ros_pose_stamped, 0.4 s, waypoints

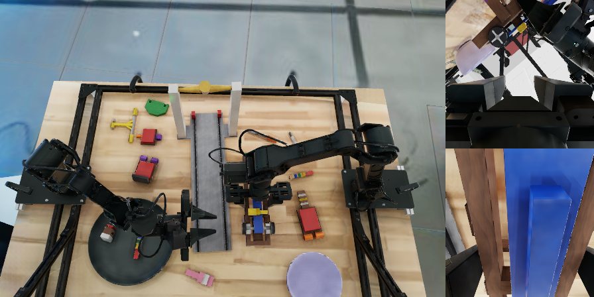R -61 -118 60, -26 -1 -97, 2 -100 0, 68. L -135 12 143, 6 -99 -10, 77 -2 64, 38. Camera -307 -1 1037, 40 -1 -92, 1 -100 2
right_pose: {position: {x: -0.0610, y: -0.1183, z: 0.0601}, orientation: {x: 0.992, y: 0.012, z: -0.129, w: 0.002}}
right_gripper: {position: 0.0679}
left_pose: {position: {x: -0.1352, y: 0.0116, z: 0.1431}, orientation: {x: 0.663, y: 0.331, z: -0.266, w: 0.616}}
left_gripper: {position: 0.0380}

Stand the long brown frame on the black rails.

right_gripper: {position: 0.0271}
left_pose: {position: {x: -0.1184, y: 0.0292, z: 0.1568}, orientation: {x: 0.706, y: 0.174, z: -0.242, w: 0.642}}
left_gripper: {position: 0.0550}
